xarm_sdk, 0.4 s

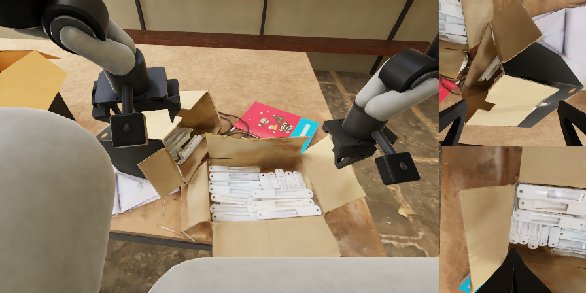R 348 -180 218, 0 0 -100, -17 99 0, 0. L 389 199 298, 25 4 -97, -17 99 0, 89. Base. Camera 65 62 553, 70 0 -71, 0 -100 0
right.set_servo_cartesian([348.4, -180.1, 217.5, -179.8, 0.1, -170.2])
right.set_gripper_position(0)
left.set_servo_cartesian([388.6, 198.7, 297.6, -179.7, 14.8, -170.3])
left.set_gripper_position(840)
base.move(0.0, 0.0, 0.0)

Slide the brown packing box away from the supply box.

right.set_servo_cartesian([348.1, -180.0, 217.4, -179.8, 0.0, -170.2])
left.set_servo_cartesian([388.3, 198.6, 297.5, -179.7, 14.8, -170.3])
base.move(10.5, -13.6, 0.8)
